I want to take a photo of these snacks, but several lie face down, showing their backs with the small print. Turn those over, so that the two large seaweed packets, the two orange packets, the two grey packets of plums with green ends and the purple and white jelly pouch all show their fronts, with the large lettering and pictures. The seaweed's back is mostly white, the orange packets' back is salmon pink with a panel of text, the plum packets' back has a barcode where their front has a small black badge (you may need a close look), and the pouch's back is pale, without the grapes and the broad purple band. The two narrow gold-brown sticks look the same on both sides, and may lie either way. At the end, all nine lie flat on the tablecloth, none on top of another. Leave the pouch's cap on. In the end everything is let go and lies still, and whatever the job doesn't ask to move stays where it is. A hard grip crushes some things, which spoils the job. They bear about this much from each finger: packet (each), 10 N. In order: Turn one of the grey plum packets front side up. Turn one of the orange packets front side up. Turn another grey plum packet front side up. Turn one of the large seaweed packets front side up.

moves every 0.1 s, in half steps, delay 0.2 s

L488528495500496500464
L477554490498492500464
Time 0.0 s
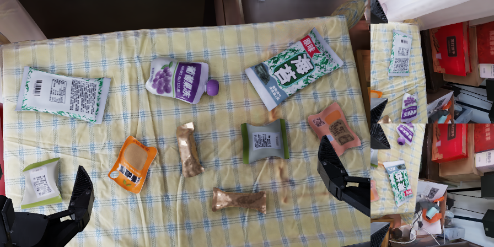C580 R558690287478556580597503525108e589621157 L450692274505558581600499494108e442622144

L475564486496492500469e481512513
L475560490498492500486e471512516
L477560490498492502500
L483554491498492502500
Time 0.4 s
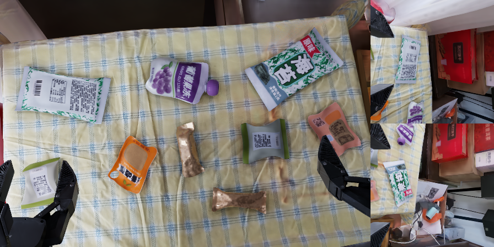C580 R558690287478556580597503525108e589621157 L445701272501559581600499500074e442623145

L490534495e483508511
L490526495500496500500e475506510
L490526495
L492526496498496500500
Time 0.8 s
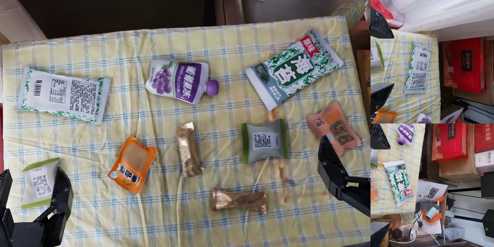C580 R558690287478556580597503525108e589621157 L442710271496559580600500504073e439626147

L494520498
L496516498e485504509
L496516498500498500500e481502509
L496514498
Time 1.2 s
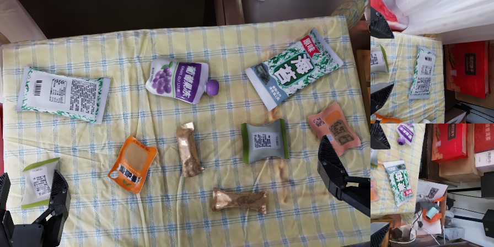C580 R558690287478556580597503525108e589621157 L440715270495560580600500506073e438627149

L498514498498498498500
L496512498
L498506500
L498502500
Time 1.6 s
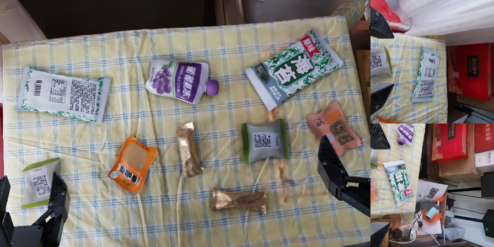C580 R558690287478556580597503525108e589621157 L439718269494560579600500508073e436628150

hold
hold
L498518502
L498530502
L502532502
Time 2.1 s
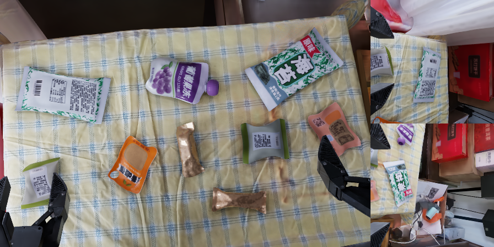C580 R558690287478556580597503525108e589621157 L439719269494561579600500508073e436628150

L502526502
L502520502
L502512500e485504509
L504510500500500500495e483504511
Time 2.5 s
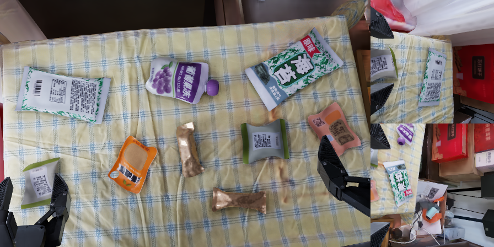C580 R558690287478556580597503525108e589621157 L438724269494561579600500508073e437631153

L502514500500500502495
L502516500
L502514500
L504510500500500500495
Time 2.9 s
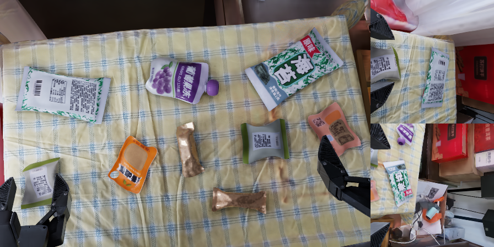C580 R558690287478556580597503525108e589621157 L438727269493561579600500508069e436632154

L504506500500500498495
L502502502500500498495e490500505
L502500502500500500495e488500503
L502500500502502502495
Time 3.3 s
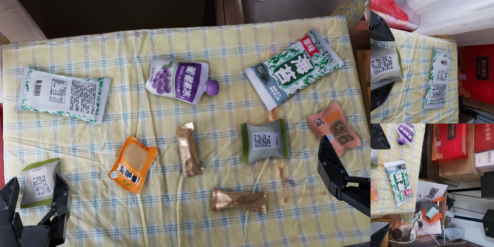C580 R558690287478556580597503525108e589621157 L438729269493561579600500509064e436633155

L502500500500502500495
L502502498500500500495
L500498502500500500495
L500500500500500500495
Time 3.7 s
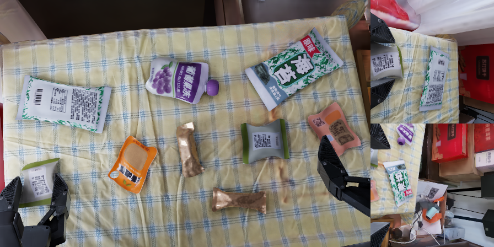C580 R558690287478556580597503525108e589621157 L438729269493560579600500508059e435633155

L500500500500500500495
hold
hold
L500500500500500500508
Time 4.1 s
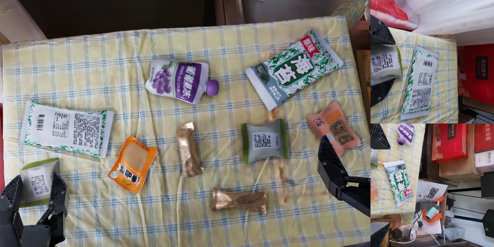C580 R558690287478556580597503525108e589621157 L438729270493560579600500508055e435633155

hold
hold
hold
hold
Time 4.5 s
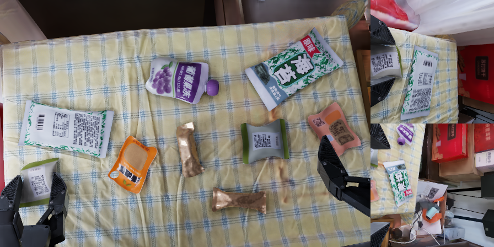C580 R558690287478556580597503525108e589621157 L438729270493560579600500508055e435633155

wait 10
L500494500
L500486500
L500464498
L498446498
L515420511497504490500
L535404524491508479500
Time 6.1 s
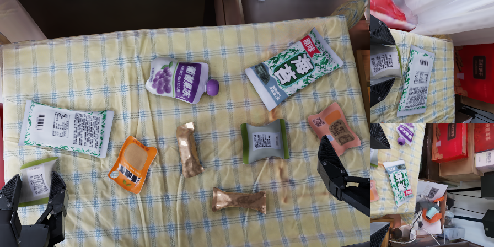C580 R558690287478556580597503525108e589621157 L439724270493560579600500508055e433631154

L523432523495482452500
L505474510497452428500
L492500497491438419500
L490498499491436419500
